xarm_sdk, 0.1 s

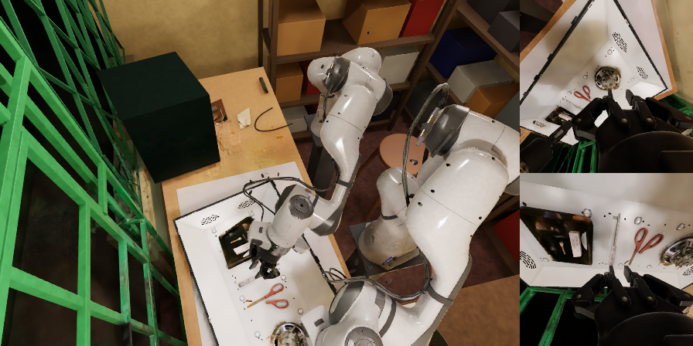R 475 334 138, 38 14 -91, -33 94 1, 31. L 391 585 211, 15 -9 -99, 50 87 0, 38. Camera 522 613 1147, -11 -54 -84, -98 21 0
right.set_servo_cartesian([475.1, 333.6, 137.5, 179.5, 24.0, -161.0])
right.set_gripper_position(298)
left.set_servo_cartesian([391.4, 584.8, 211.2, -179.9, 9.8, 150.0])
left.set_gripper_position(364)

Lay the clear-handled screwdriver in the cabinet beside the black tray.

right.set_servo_cartesian([463.5, 323.6, 164.7, 179.9, 23.9, -161.2])
right.set_gripper_position(299)
left.set_servo_cartesian([391.6, 584.7, 211.1, -180.0, 9.8, 150.0])
left.set_gripper_position(362)
